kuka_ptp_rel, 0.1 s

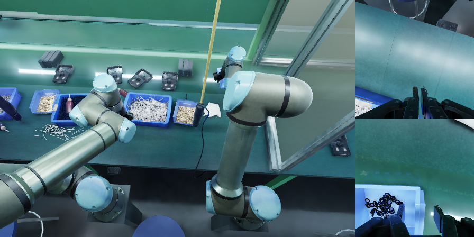R joints 84 -59 101 -152 -88 -14, 705 -228 63, 34 2 -94, -16 99 -4, 48. L joints 62 -110 138 -118 -90 -43, 327 282 127, 0 0 -100, -27 96 0, 6. Camera -140 8 1002, 51 1 -86, 5 -100 1

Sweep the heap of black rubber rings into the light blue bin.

R: PTP_REL {A1 -0.01, A2 -0.72, A3 0.14, A4 0.58, A5 0.01, A6 -0.01}
R: GRIP(47.9)
L: GRIP(6.7)
